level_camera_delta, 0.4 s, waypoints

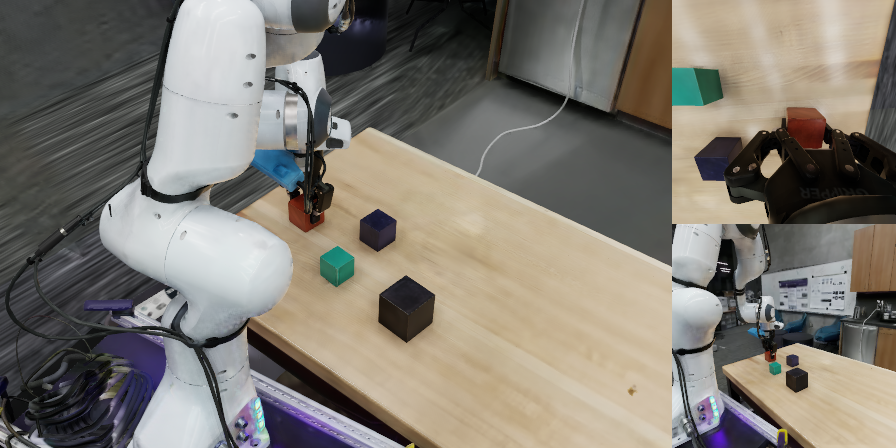R -60 942 1154, 0 100 0, -69 0 73, 55. Camera 969, 0 64 76, 100 0 0

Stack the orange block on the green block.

R505475490500500500456
